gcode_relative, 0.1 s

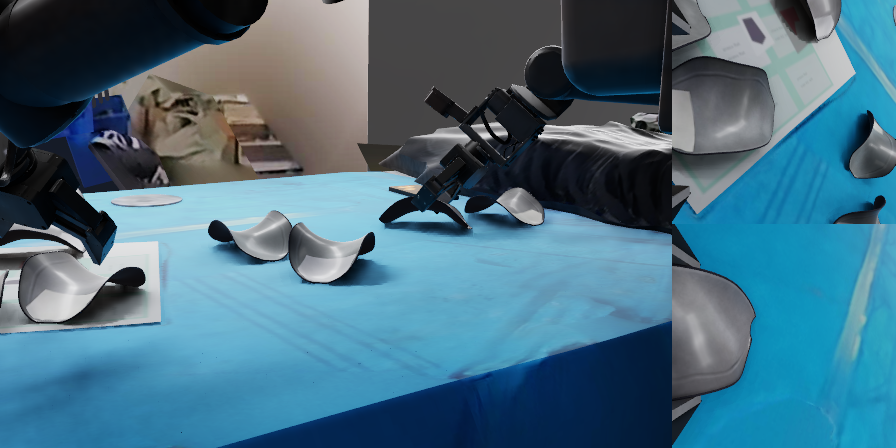R 455 -121 29, 44 50 -75, 58 -79 -20, 93. L 278 498 74, 50 -41 -76, -76 -62 -17, 107. Camera -491 670 245, 82 -54 -19, -55 -84 0

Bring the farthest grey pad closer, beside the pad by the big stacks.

T1 G91 G1 X0.1 Y0.1 Z6.9 A0.0 B0.0 C0.0 S85.8
